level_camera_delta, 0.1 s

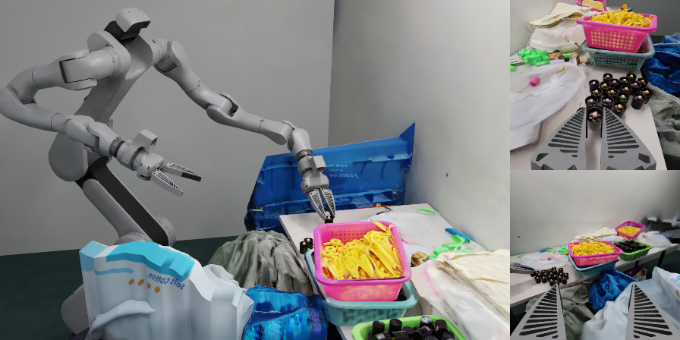R -198 623 1570, 88 36 -31, -33 -1 -94, 119. L 260 833 1810, 28 60 -75, -94 0 -35, 26. Camera 907, 0 34 94, 100 0 0

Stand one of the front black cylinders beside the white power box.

L501482510500491501489
